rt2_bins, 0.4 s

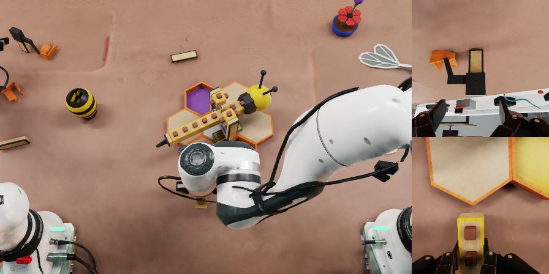R 113 45 50, 2 -1 -100, -3 -100 1, 32. L 626 723 132, 69 -35 -64, 45 89 0, 76. Camera -89 19 1042, 36 1 -93, 0 -100 -2

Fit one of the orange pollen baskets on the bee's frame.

0 184 112 177 128 129 160 255 128 128 128 128 128 128 34
